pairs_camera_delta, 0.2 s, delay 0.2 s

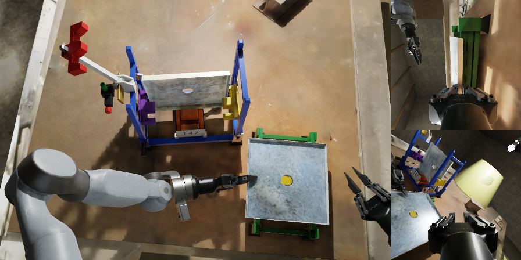R 394 110 941, -42 -73 54, 60 -67 -44, 21. L 172 144 1100, 98 -12 19, -14 31 94, 12. Camera 1149, 0 -32 -95

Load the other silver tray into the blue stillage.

R: position x=+10 y=+4 z=+1 rotation rx=-0.7 ry=-0.3 rz=+0.8 grip=-1 | L: position x=+0 y=+0 z=+0 rotation rx=-0.1 ry=-0.1 rz=+0.0 grip=-12
